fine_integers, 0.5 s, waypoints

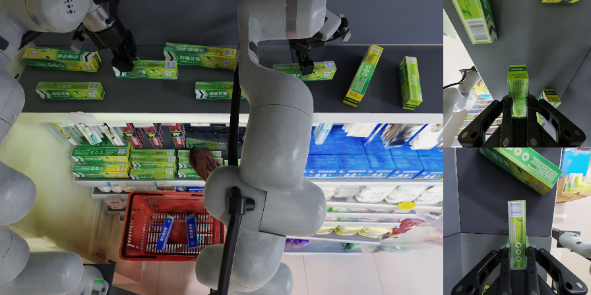R 539 -470 549, 3 -26 -97, -100 -8 -1, 32. L 546 36 552, 0 -25 -97, 100 -4 2, 30. Camera -105 -222 1175, 51 0 -86, 0 -100 0
53915,-46964,54909,21700,-20056,2984,3155,54603,3551,55247,21301,20352,-2524,3035

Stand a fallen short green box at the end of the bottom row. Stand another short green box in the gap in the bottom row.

49359,-47547,55014,20850,-20819,2781,0,49492,3077,54931,20822,20844,-2816,0
